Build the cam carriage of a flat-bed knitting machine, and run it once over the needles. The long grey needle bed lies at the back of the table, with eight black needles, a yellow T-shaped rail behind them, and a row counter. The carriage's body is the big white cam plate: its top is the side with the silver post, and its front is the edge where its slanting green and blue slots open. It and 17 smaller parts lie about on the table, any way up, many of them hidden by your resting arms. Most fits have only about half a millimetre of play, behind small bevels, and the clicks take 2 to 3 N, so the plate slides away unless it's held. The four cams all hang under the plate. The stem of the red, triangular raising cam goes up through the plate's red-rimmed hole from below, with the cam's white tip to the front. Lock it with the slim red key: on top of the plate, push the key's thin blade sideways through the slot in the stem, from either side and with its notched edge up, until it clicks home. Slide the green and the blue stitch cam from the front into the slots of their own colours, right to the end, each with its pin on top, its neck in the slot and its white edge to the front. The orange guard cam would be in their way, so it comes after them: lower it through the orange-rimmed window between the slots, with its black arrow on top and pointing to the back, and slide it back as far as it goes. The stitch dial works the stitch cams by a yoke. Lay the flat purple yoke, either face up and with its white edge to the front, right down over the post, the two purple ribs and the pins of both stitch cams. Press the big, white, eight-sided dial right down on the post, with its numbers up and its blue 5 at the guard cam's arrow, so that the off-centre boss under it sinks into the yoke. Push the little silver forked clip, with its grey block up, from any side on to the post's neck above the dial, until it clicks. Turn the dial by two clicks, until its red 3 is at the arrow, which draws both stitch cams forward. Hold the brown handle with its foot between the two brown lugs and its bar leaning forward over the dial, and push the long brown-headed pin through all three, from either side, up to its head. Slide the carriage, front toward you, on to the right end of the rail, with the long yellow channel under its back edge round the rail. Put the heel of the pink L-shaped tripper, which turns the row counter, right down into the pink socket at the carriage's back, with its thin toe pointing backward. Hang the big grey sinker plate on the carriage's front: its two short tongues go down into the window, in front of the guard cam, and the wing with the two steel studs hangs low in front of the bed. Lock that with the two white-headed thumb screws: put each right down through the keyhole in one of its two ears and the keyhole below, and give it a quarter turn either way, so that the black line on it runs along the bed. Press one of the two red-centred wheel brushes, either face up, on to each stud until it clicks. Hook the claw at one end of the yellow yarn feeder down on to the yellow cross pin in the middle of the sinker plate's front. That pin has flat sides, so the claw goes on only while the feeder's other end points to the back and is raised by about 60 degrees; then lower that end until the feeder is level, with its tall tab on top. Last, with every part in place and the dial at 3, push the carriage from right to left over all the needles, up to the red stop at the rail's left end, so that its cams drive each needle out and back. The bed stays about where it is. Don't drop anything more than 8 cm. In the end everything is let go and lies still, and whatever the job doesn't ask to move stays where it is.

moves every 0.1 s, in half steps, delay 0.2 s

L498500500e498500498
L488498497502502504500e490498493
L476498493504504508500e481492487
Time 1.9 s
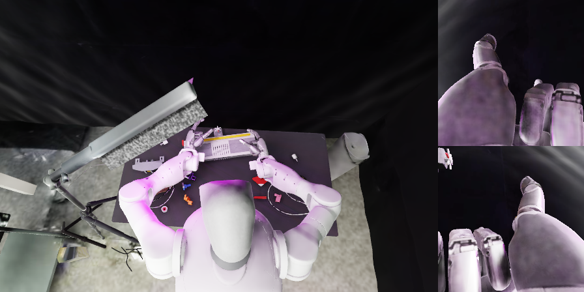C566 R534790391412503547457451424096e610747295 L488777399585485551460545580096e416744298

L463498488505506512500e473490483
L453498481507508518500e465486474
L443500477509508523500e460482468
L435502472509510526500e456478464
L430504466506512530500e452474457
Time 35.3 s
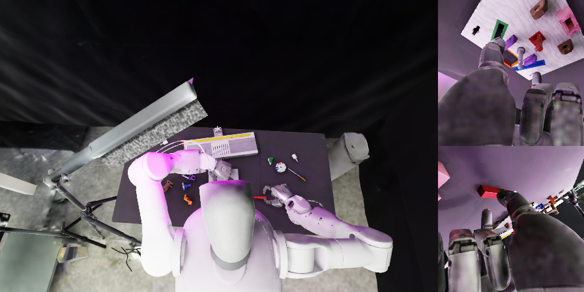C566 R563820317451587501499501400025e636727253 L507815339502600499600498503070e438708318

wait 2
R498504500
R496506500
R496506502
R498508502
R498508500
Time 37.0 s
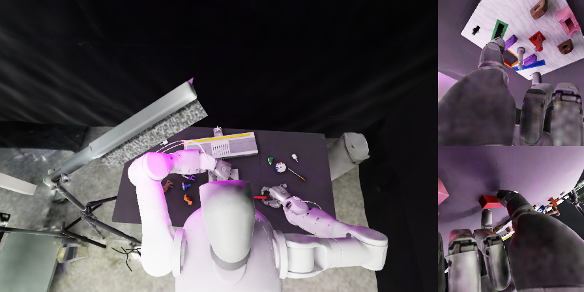C566 R561824317450587502498501400025e635732254 L507815339502600499600498503070e438708318

R500502498500500500474
R500500500500500500494
R500500500500500500494
R500500500500500500494
hold
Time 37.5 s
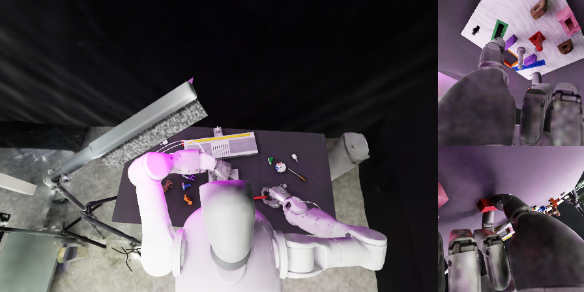C566 R561824317450587502498501400009e635732254 L507815339502600499600498503070e438708318

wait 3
L500500500500500500460
L500500500500500500460
L500500500500500500460
L500500500500500500473
L500500500500500500488
hold
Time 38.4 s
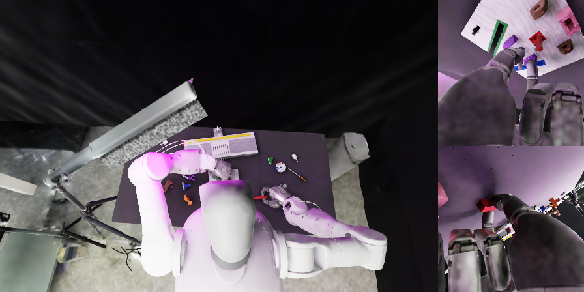C566 R561824317450587502498501400009e635732254 L507815339502600499600498503006e438708318

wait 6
L498482504e494488498
L497438510e482458491
L499390512e473426481
L500368506e468414470
L500378496e468424466
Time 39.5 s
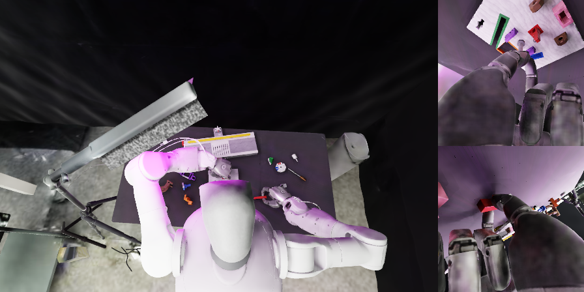C566 R561824317450587502498501400009e635732254 L506806340502600499600498503000e436703316

L500418494e479450475
L500466498e493480490
L500494500
hold
hold
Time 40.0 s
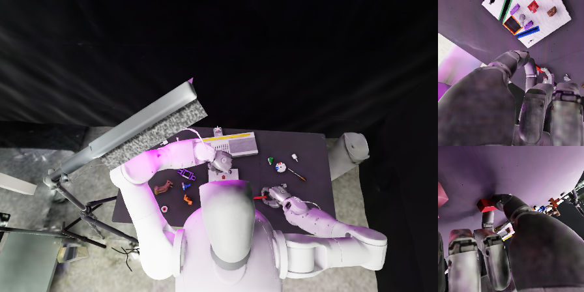C566 R561824317450587502498501400009e635732254 L507785339502600499600498503000e430689311

hold
L502504496e496506500
L512512493498496494500e488524503
L523524487497492488500e478548505
L527534483495490482500e466570504
L527540485495484480500e458586498
L523544489497478478500e453598487
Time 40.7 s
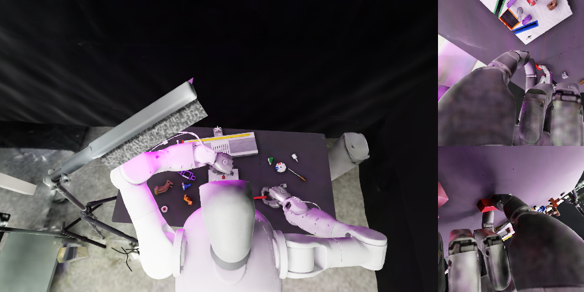C566 R561824317450587502498501400009e635732254 L510788337508600498599492507000e427697311

L512546497497472478500e447604475
L496550506497466482500e446604461
L475554513499462486500e447598447
L455558518503458490500e447586437
L437560521504458496500e452570431
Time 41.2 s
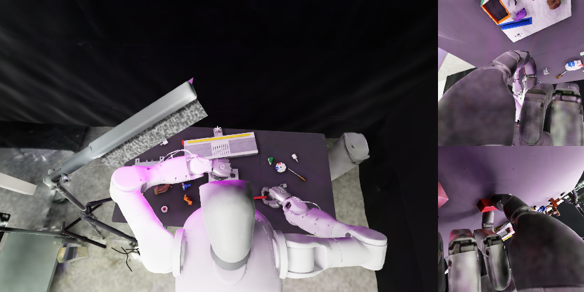C566 R561824317450587502498501400009e635732254 L513800337527596501591474531000e414721305

L427558518504460502500e458556430
L423552512504464504500e463542434
L427544508504472506500e471528444
L440534505502480506500e480516459
L464520502502488504500e487508475
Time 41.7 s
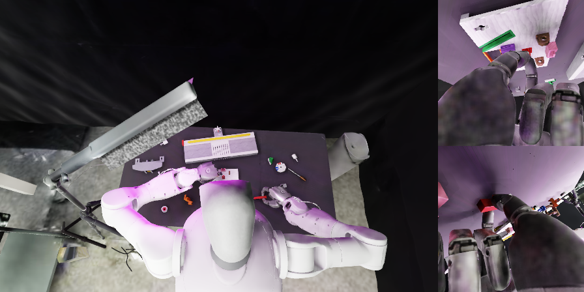C566 R561824317450587502498501400009e635732254 L496814342525596515575471559000e403737289

L486508499e495502490
hold
hold
hold
hold
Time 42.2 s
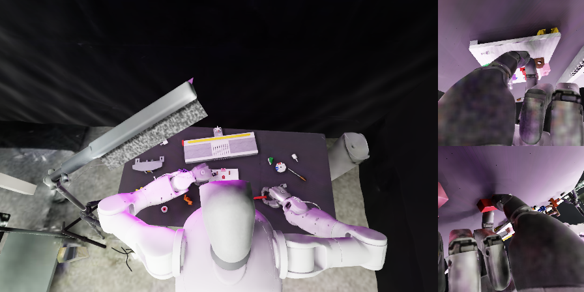C566 R561824317450587502498501400009e634733255 L490818342521596518571472564000e400739284

R485490515e498508504
R447464553498504500494e491526518
R409428585498508502494e482544533
R397402589500506502494e478550541
R410402571502504498494e476544539
R444430543e482530529
R477470515e493510512
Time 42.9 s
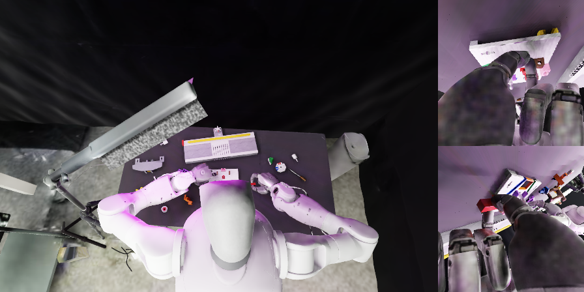C566 R543809333451587503494500400009e631740260 L490818342521596518571472564000e400739284

R496494502
hold
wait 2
R491520514e487520509
R468564536500502500494e459564526
R442596543500504498494e432594534
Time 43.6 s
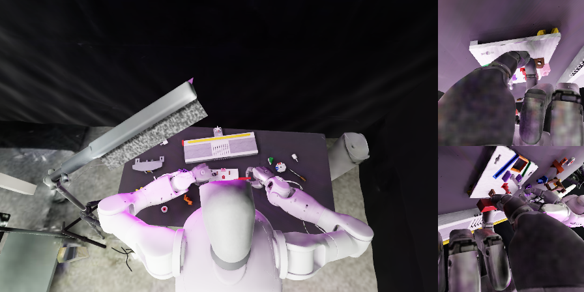C566 R537803337451587504493501400009e628745264 L490818342521596518571472564000e400739284

R442578527e438576527
R470532508e471532510
R494506502
hold
hold
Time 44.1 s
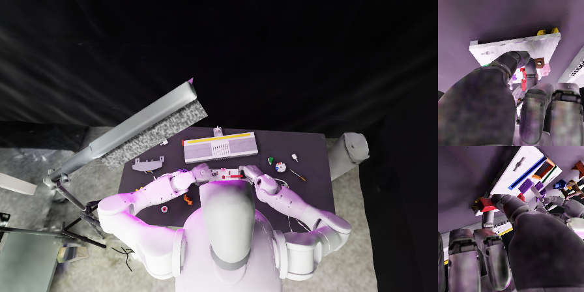C566 R528819344452588505491500400009e618759269 L490818342521596518571472564000e400739284

hold
L500504500
L500506500
L500508500
L500508500
L502508500e505488516
L502508500e505486518
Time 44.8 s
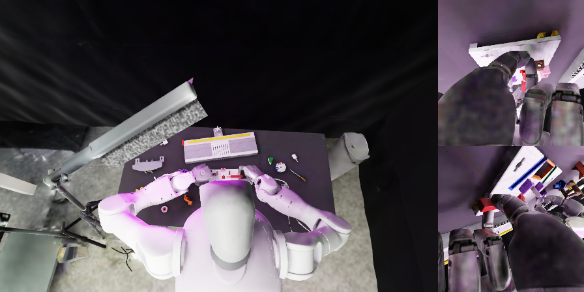C566 R528819344452588505491501400009e618759269 L490819343521596518571472564000e401740284

hold
L500504500
L500506500
L502506500
L502506500e505490514
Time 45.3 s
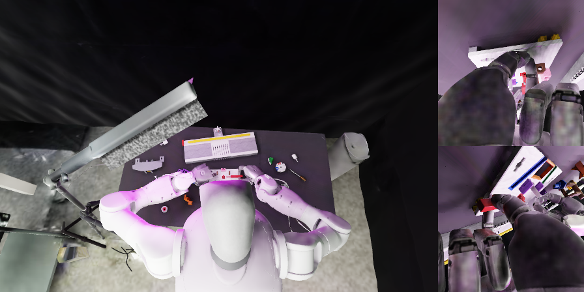C566 R528819344452588505491501400009e618759269 L490820343521596518571472564000e401738286

L500506498e505486516
hold
hold
hold
hold
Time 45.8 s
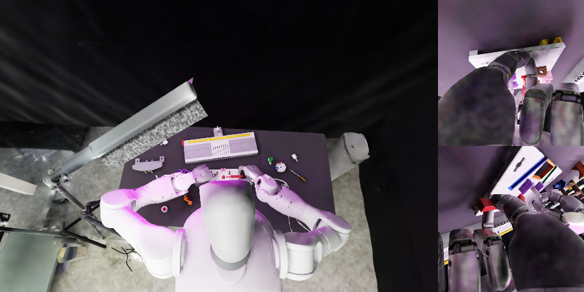C566 R528819344452588505491501400009e618759269 L490822342521596518571472564000e402737288

L502504500
L500506500
L500506500
L498504498
L498504498e502492508
L498504498e502492508
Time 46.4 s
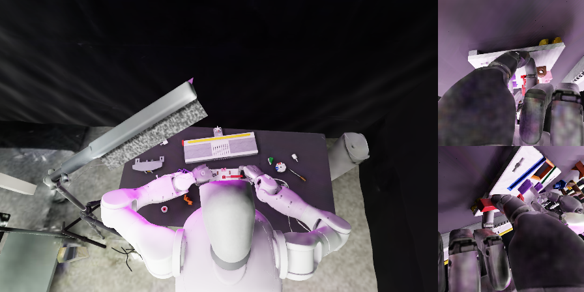C566 R528819344452588505491501400009e618759269 L490822343522596519571471564000e403737289

L498504498
L498504498
L498504498
L498504498
L498504498
L498504498
L498504498
L498504498
L498504498
L498504498
L498506498
L498506498
L496506498
L496506496
L496506496
L496506496
L496506496
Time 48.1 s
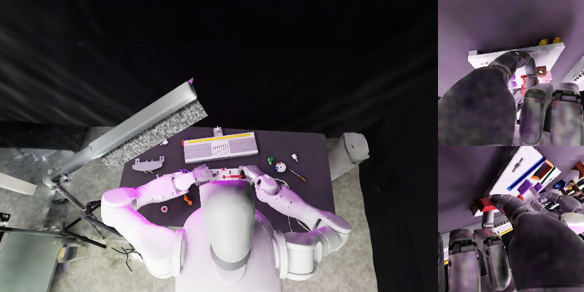C566 R528819344452588505491501400009e618759269 L490822343522596519571471564000e403736289

L496506498
L496506498
L496506496
L496506496
L496506496
L496506496
L496506498
L496506498
R498502502 L496506496
R496506502 L496506496
R496506502500502500494 L496506498
R498506502 L496506498
R500504500 L496506496
R496502500 L496506496
R494502500 L496506498
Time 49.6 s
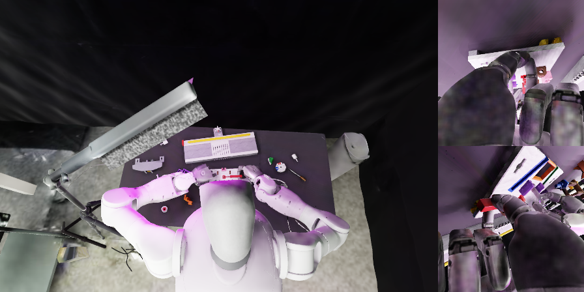C566 R528820345452588505490501400009e617760270 L490822343522596519571471564000e403736289

R494500500 L496506498
R494500500 L496506496
R496502500e492512492 L496506496
R496502500e493512490 L496506498
R494502498 L496506498
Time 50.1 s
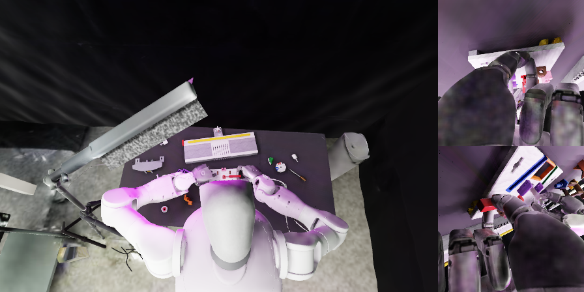C566 R526820345452588505490501400009e616761270 L490822343522596519571471564000e403736289

R494500500 L496506496
R494500500 L496506496
L496506498
L496506498
L496506496
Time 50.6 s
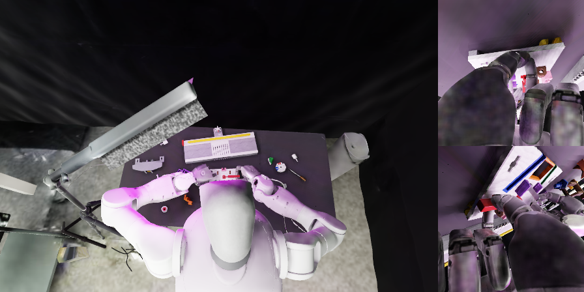C566 R525820345452588505490501400009e615763269 L490822343522596519571471564000e403736289

L496506496
L496506498
L496506498
L496506496
L496506496
L496506498
L496506498
L496506496
L496506496
L496506498
L496506496
R496500500 L496506496
R492500500 L496506498
R492500500 L496506498
R492500500 L496506496
R494500500 L496506496
R494500500 L496506498
